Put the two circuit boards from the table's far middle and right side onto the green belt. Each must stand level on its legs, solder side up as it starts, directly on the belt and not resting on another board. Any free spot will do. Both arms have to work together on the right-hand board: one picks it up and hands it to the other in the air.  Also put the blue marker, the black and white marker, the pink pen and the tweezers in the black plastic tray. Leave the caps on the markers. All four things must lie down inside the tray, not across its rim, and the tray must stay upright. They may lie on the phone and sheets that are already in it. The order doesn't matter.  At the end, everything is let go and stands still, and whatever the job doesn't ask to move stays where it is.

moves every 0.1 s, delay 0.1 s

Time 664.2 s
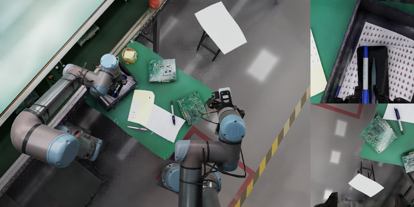C578 R576765303517587546407499537088 L448848354500600500413500549021

hold
L506501494500504500500
L520504477500515500500
L540509451500531500500
L558514419500548500500
L569518389500563500500
L555515406500553500500
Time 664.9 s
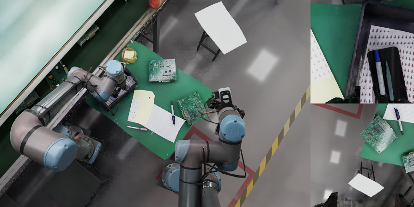C578 R576765303517587546407499537088 L456850344500600500425500566021

L551517390501559500500
L542517381501562500500
L531514404501550500500
L524514399500552500500
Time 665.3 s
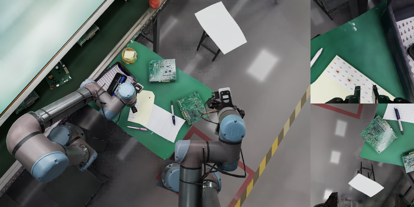C578 R576765303517587546407499537088 L469854318500600500466500594021

L515512407500547500500
L510510422500540500500
L505507444500528499500
L503504465500518499500
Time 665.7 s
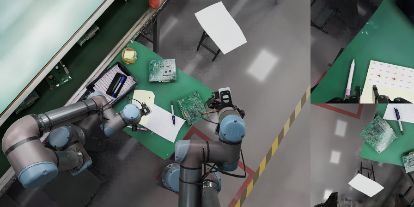C578 R576765303517587546407499537088 L474858295499600500505500600021

L501502481500509499500
L501500491500505500500
L501499496
L501499498
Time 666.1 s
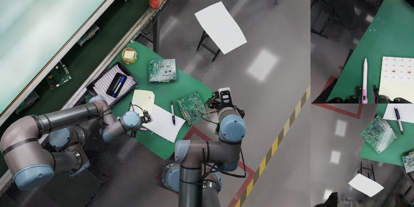C578 R576765303517587546407499537088 L474858289500600500516500599021

hold
hold
hold
hold
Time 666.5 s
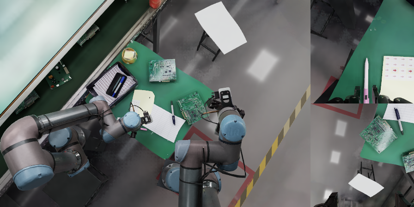C578 R576765303517587546407499537088 L474858289500600500517500599021

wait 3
L499505500
L500510500
L500515500
L499519500
L499521500
L499522500
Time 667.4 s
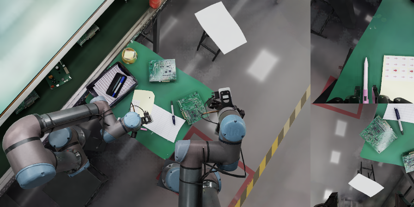C578 R576765303517587546407499537088 L474861289500600500517500599021

L499520499
L499518499
L499514499
L499511499
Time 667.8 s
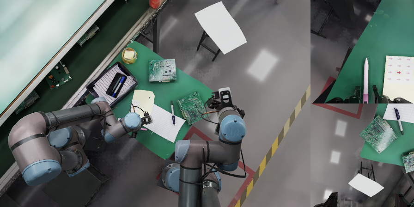C578 R576765303517587546407499537088 L474865289500600500517500599021

L499508499
L499505499
L499503499500500500479
L499502499500500500479
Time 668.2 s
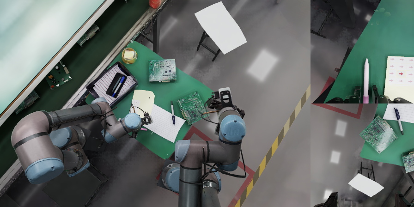C578 R576765303517587546407499537088 L474867289500600500517500599021

L499501499500500500479
hold
L499501500500500500493
L500501500500500500493
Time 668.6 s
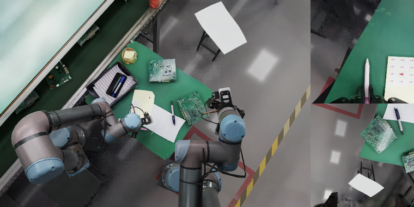C578 R576765303517587546407499537088 L474868289500600500517500599008

L500501500500500500493
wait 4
L500498500
L499496500
L499490500
L499484500
L501479500
L502476501
